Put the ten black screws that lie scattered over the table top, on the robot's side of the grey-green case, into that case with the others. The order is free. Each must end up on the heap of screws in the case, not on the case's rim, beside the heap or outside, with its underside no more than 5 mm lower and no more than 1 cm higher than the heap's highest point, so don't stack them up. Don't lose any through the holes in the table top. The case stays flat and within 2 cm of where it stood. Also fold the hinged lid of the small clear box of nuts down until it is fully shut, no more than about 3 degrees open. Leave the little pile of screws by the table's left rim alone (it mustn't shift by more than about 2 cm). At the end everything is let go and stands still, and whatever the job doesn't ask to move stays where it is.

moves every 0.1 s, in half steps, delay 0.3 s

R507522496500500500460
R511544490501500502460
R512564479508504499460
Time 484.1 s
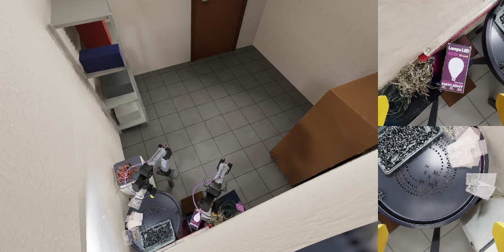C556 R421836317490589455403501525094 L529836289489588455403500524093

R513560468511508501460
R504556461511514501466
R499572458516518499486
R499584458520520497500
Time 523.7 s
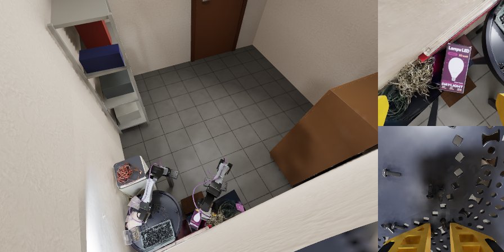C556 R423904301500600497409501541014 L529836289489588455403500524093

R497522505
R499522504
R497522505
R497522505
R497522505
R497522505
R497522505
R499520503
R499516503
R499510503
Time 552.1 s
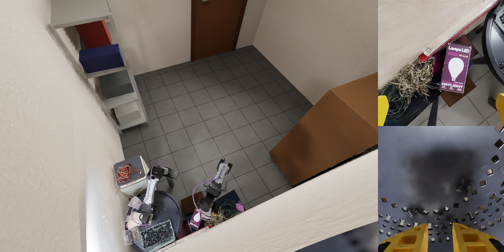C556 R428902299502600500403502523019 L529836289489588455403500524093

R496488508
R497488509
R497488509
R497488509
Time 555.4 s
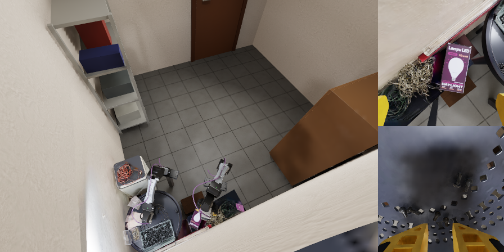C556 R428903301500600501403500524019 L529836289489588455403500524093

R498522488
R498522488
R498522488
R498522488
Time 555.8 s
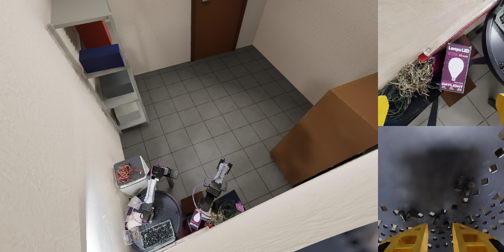C556 R428905301500600500403500524019 L529836289489588455403500524093

R499522492
R499522492
R500522494
R499520492
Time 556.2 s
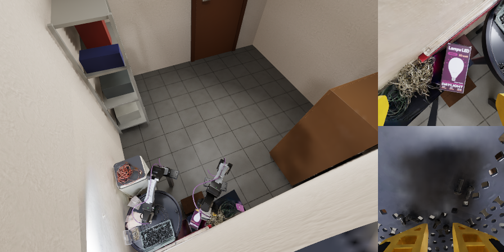C556 R428905300499600499403500524019 L529836289489588455403500524093

R499520492
R499520492
R499520492
R499520492
R500520494
R499516498
R501508497
R500502500
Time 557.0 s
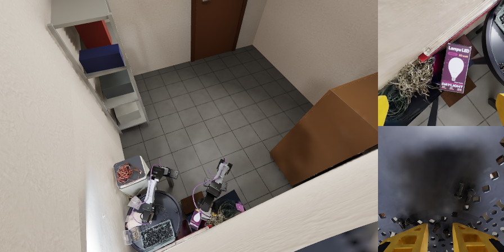C556 R427906300499600498403500524019 L529836289489588455403500524093

hold
R501500502500498500482
R501500502502498499482
R503500501502498499494
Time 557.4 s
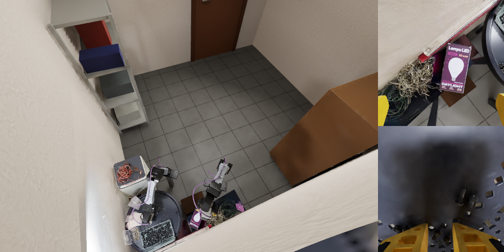C556 R427908300499600499403500524019 L529836289489588455403500524093

hold
hold
hold
hold
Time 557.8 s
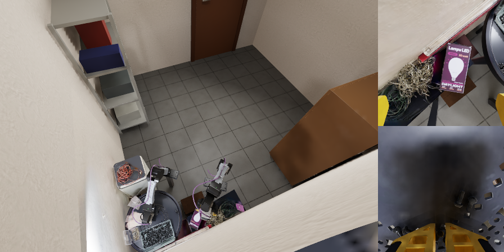C556 R427908299499600498403499524005 L529836289489588455403500524093

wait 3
R501466497497500499496
R501432496494500500496
R499398485484498497496
R499372477473498494496
R497390453468498494496
R494420430468498492496
R496456430474496492496
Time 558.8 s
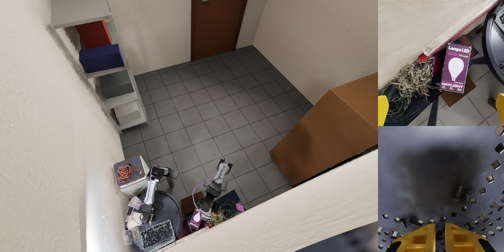C556 R427901298499600497403499523005 L529836289489588455403500524093

R496478423476496491496
R492490414476496491496
R492488414474498492496
R490478400466498492496
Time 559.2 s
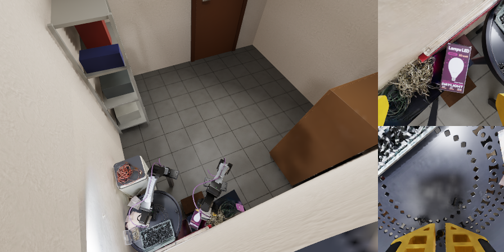C556 R426892289499599485402502522005 L529836289489588455403500524093

R489472392461498492496
R488472394464498493496
R489474390462498494496
R488474388462498494496
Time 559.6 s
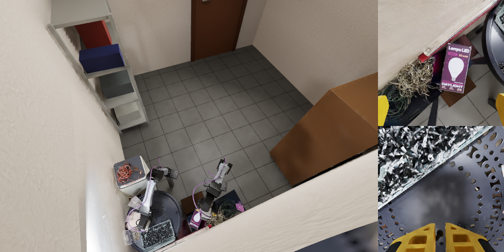C556 R425894280500598480402505521005 L529836289489588455403500524093

R488474394464498493496
R489490409466498492496
R491502429470498491496
R493510441472498492496
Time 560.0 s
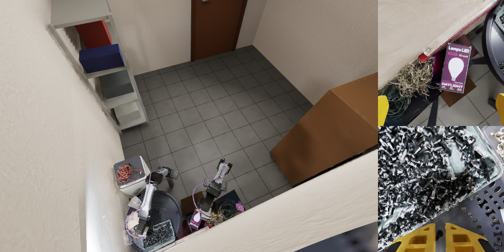C556 R423894265501595469402508519005 L529836289489588455403500524093

R493510448474500492496
R494510456477500493496
R494510464480500492496
R494508468483500493496
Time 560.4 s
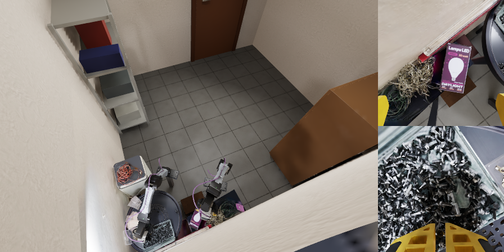C556 R423897258503592461402510518005 L529836289489588455403500524093

R494508470484500495496
R495508472484500497496
R496508474484500497496
R496508476487500498496
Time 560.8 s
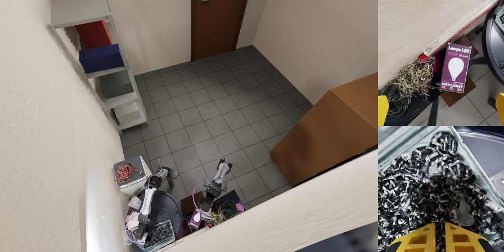C556 R423900256503591459402511517005 L529836289489588455403500524093

R494508481489500497496
R493508485491502497496
R494508487492502496496
R494508489492502496496
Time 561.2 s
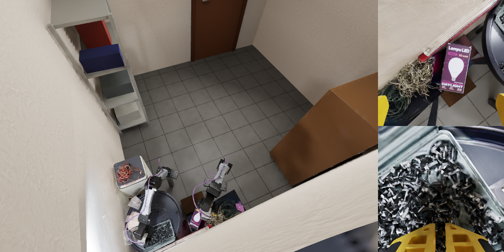C556 R422900254502590456402511517005 L529836289489588455403500524093

R495508491492502496496
R495508491492502496496
R495508491494502496496
R496508493494502496496
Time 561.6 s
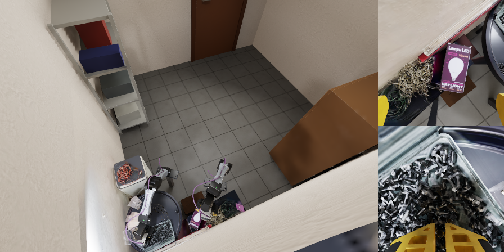C556 R422900253502589455402511517005 L529836289489588455403500524093

R496508493494502496496
R496508493494502496514
R496508493494502496509
R496508493494502496506
R497504491494500496500
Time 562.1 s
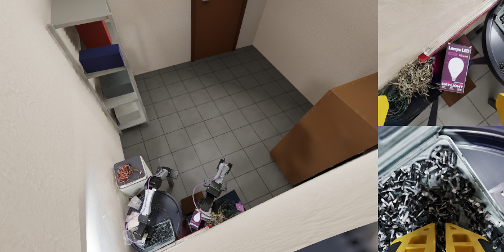C556 R422900253502589455402511517007 L529836289489588455403500524093

R500502494496500495500
R501502497
hold
R499468498497500497500
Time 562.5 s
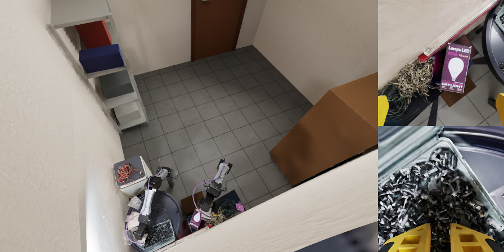C556 R422901252502588453402511516014 L529836289489588455403500524093

R501432496493500498500
R501408521505498503500
R501386546515498506500
R502400569522498508500
R501422592524498509500
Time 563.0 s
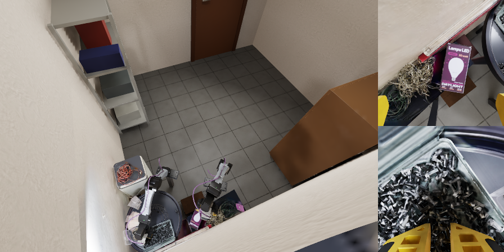C556 R422900253503589455402512517014 L529836289489588455403500524093

R501444605526496508500
R499456585520496508500
R498462589522496509500
R499460593523496511500
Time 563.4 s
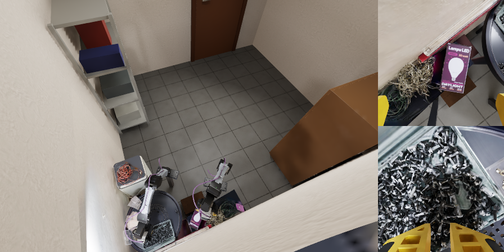C556 R423895260504593464402511518014 L529836289489588455403500524093

R498454594521496512500
R498450600521496512500
R497450604523494511500
R499454597522494509500
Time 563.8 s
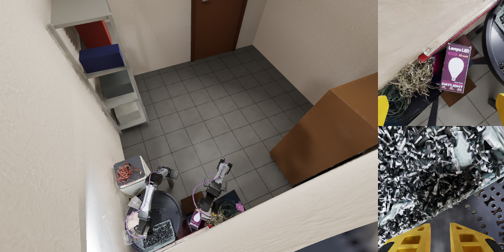C556 R425896274503598478402507518014 L529836289489588455403500524093

R500456601525494511500
R500460608527494510500
R499460604525494511500
R495474592516496509500
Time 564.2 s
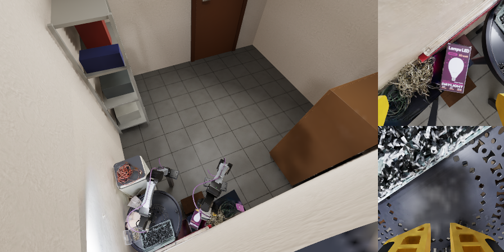C556 R426895285502599489402504518014 L529836289489588455403500524093

R491484579507496508500
R489492567503498508500
R483488544495498510500
R482486515491498509500
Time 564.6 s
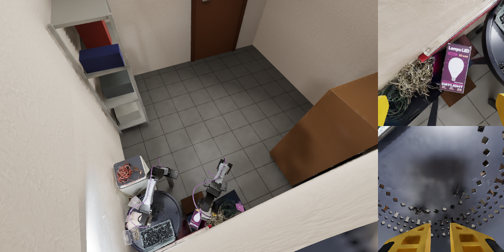C556 R427896297501600499401501517014 L529836289489588455403500524093

R485484501490498508500
R487482492490498508500
R487486494492498507500
R491490499495498504500
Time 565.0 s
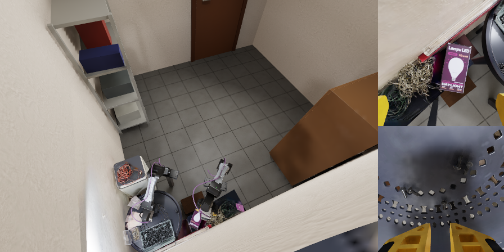C556 R428900304501600503402501517014 L529836289489588455403500524093

R494494500
R496496499
R496496501
R495494504
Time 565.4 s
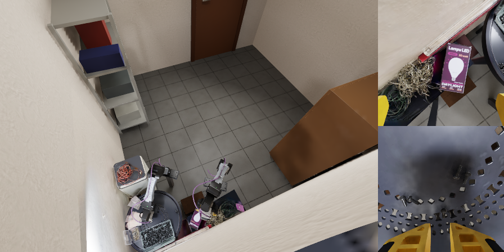C556 R427901303501600500402501517014 L529836289489588455403500524093

R496492508
R497492509
R497492509
R497492509
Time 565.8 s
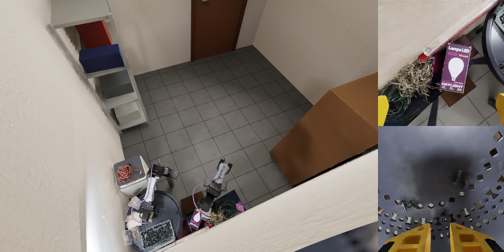C556 R427901302500600498402501517014 L529836289489588455403500524093

R497492509
R497492509
R497492509
R496492508
R496490508
R496490508
R496490508
R496490508
R496492508
R496492508
R496492508
R496492508
R498492507
R498492507
R498492507
R498492507
R498492507
R497492505
R499492503
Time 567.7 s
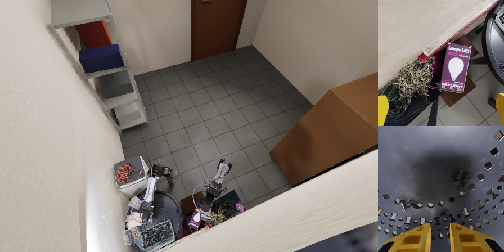C556 R427902302500600499401500517014 L529836289489588455403500524093

R498492501
R497492499
R497492499
R499492498
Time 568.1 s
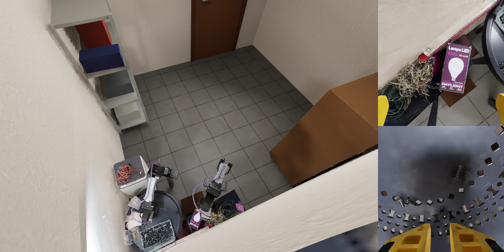C556 R427902303500600500401500516014 L529836289489588455403500524093

R497504499
R496512499
R496520499
R494518496
R494518487494500502500
R493520485492500503500
R493522485494500502500
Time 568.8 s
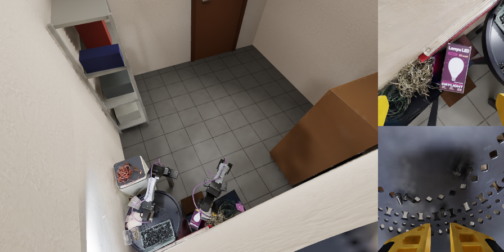C556 R428903305500600502401500516014 L529836289489588455403500524093

R494524487
R494522487
R494524489
R495524491
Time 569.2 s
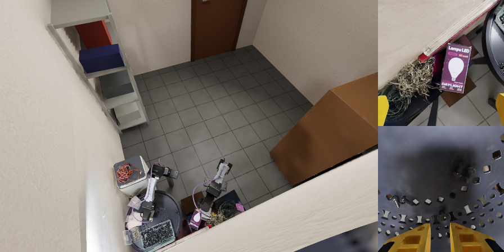C556 R427904304500600501401500516014 L529836289489588455403500524093

R494524489
R494524489
R495522491
R496522493
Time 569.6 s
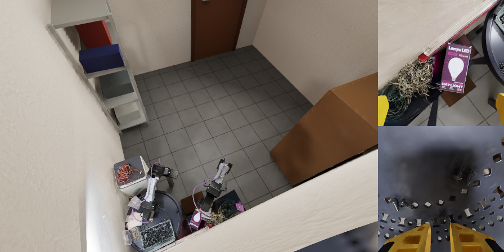C556 R427905304500600500401500515014 L529836289489588455403500524093

R495520491
R495520491
R495518491
R495518491
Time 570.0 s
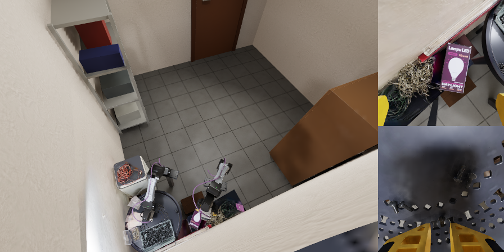C556 R427905304500600500401500515014 L529836289489588455403500524093

R495518491
R495518491
R495518491
R496516493
R496510495
R497504499
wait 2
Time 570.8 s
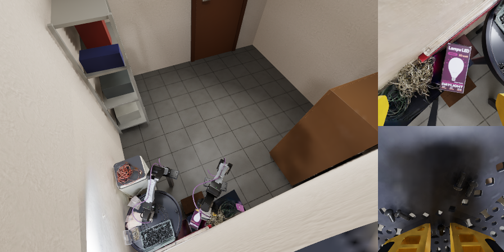C556 R427907303499600500401499516014 L529836289489588455403500524093

hold
hold
R500502500500502500487
R500502500500502500487
hold
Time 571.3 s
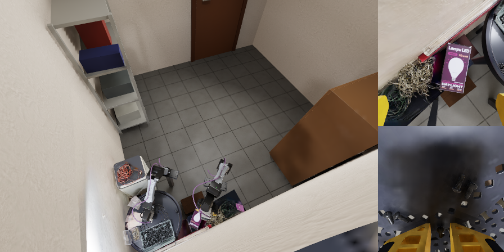C556 R427908303499600499401499516014 L529836289489588455403500524093

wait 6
R499468498496500501496
R498434494494500500496
R504402488485492499496
R508372480478486497496
R524382452473480496496
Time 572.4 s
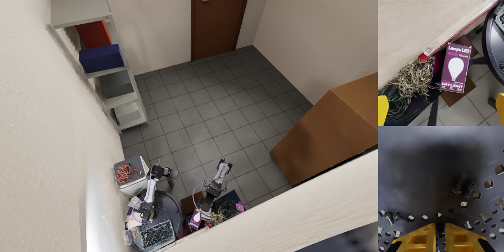C556 R427907303499600500401499516005 L529836289489588455403500524093

R538410430475476496496
R541446440483478493496
R552468434485476492496
R555480425484474491496
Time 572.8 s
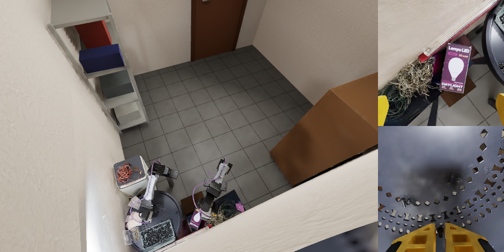C556 R425895298497599490401498513005 L529836289489588455403500524093

R548480429484478491496
R548474416478478492496
R549470406475476494496
R546470409475478494496
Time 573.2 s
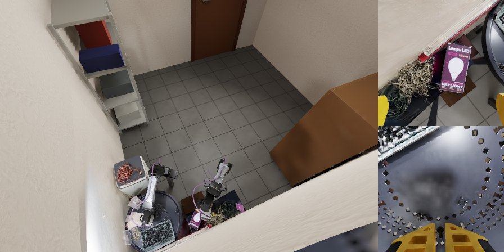C556 R430894290499599487400499504005 L529836289489588455403500524093

R547472402472476492496
R549472401472476492496
R545470407472478492496
R546490423474478492496
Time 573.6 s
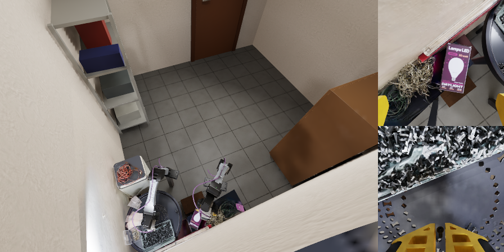C556 R433894282499598482400499498005 L529836289489588455403500524093

R544504441478480492496
R540514451480480492496
R539520460483482493496
R539518466487482492496
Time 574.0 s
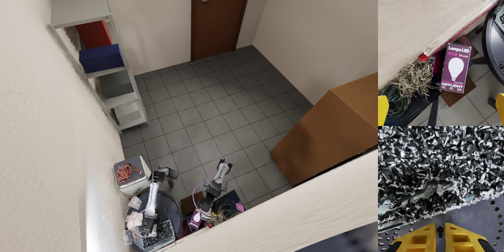C556 R435895273501597475400499492005 L529836289489588455403500524093

R536506469487484492496
R529498467487486494496
R524496471487490494496
R520498472488492496496
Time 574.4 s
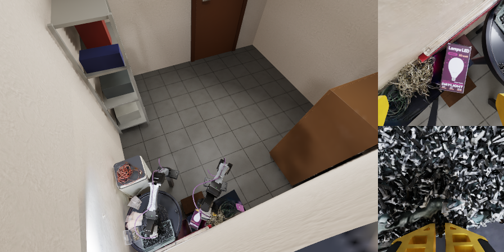C556 R436901269502596472401499489005 L529836289489588455403500524093

R518502473488492496496
R515506476489494497496
R514508478491494497496
R515508482492494496496
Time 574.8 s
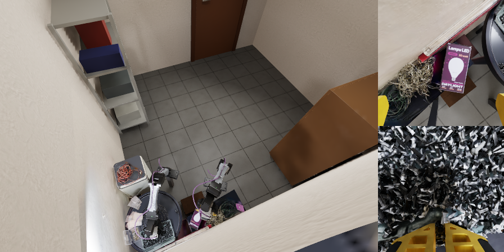C556 R436901268502595469401498488005 L529836289489588455403500524093

R515508487494494496496
R515508489496494495496
R516508491497494497496
R518508492499494496496
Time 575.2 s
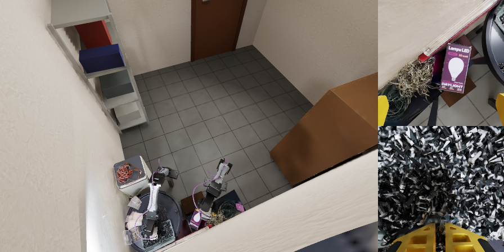C556 R436901266502594466401498488005 L529836289489588455403500524093

R518508492499494496496
R516508491499494496496
R516508492499494496496
R516508491499494496496
R516508492499494496496
R516508492499494496496
R516508492499494496496
R515508493499494496496
R516508492499494496496
R515508493499494496496
R515508493499494496496
R515508493499494496496
R515508493499494496496
R515508493499494496496
R515508493499494496515
R515508493499494496515
R515506493499496496512
R514504497499496496500
